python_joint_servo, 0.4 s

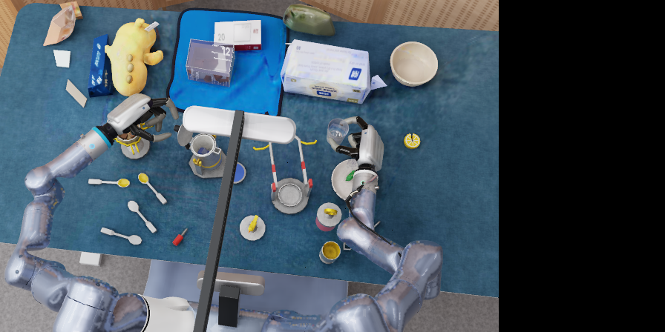R joints 36 -107 29 -61 -48 53 14, 525 -206 57, 47 86 -18, 88 -48 0, 43, tips -17 95 123, -32 134 138, -27 82 75, -44 82 67, -61 88 57. L joints -16 -105 -88 -55 31 -50 67, 448 188 186, -25 -97 0, 94 -24 23, 34, tips 33 92 116, 58 127 135, 54 83 87, 90 89 99, 80 91 59. Camera -82 -48 1505, 32 3 -95, 11 -99 0
right.servo_j([0.632, -1.873, 0.504, -1.069, -0.842, 0.918, 0.244])
right.gripper.move(0.043)
right.move_thumb(-0.017, 0.095, 0.123)
right.move_index(-0.032, 0.134, 0.138)
right.move_middle(-0.027, 0.082, 0.075)
right.move_ring(-0.044, 0.082, 0.067)
right.move_little(-0.061, 0.088, 0.057)
left.servo_j([-0.275, -1.836, -1.532, -0.957, 0.534, -0.881, 1.171])
left.gripper.move(0.034)
left.move_thumb(0.033, 0.092, 0.116)
left.move_index(0.058, 0.127, 0.135)
left.move_middle(0.054, 0.083, 0.087)
left.move_ring(0.090, 0.089, 0.099)
left.move_little(0.080, 0.091, 0.059)

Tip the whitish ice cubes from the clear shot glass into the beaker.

right.servo_j([0.639, -1.907, 0.494, -0.997, -0.878, 0.900, 0.295])
right.gripper.move(0.000)
right.move_thumb(-0.018, 0.095, 0.123)
left.servo_j([-0.277, -1.839, -1.535, -0.952, 0.534, -0.885, 1.176])
left.gripper.move(0.031)
